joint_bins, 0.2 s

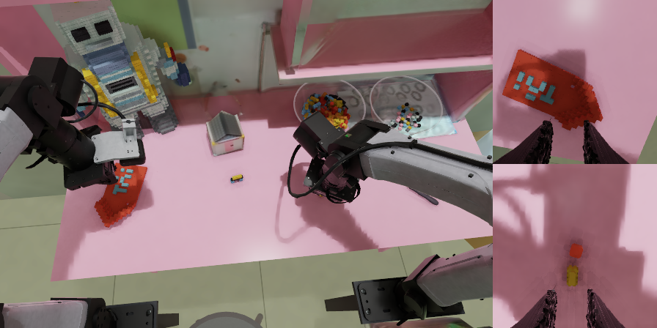R joints 34 92 54 -49 6 61, 237 -175 38, 10 -7 -99, -47 -88 1, 23. L joints -6 87 77 -78 8 72, 261 261 159, 2 -13 -99, -98 -19 1, 24. Camera 2 24 704, 43 -4 -90, -9 -100 0

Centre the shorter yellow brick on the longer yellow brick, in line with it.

128 128 128 128 128 128 64 128 128 128 128 128 128 66
